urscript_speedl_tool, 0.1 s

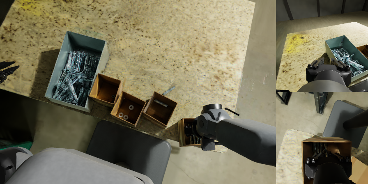R 230 987 88, 0 100 -1, -100 0 -6, 9. L -458 769 318, 51 60 62, 77 1 -63, 26. Camera 1000, 0 96 27, 100 0 0

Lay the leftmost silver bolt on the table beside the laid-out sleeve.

speedl(in_tool([-0.010, -0.003, -0.024, 0.00, 0.00, 0.00]), a=5) # right
rq_move(255) # right
speedl(in_tool([0.000, 0.000, 0.000, 0.00, 0.00, 0.00]), a=5) # left
rq_move(183) # left
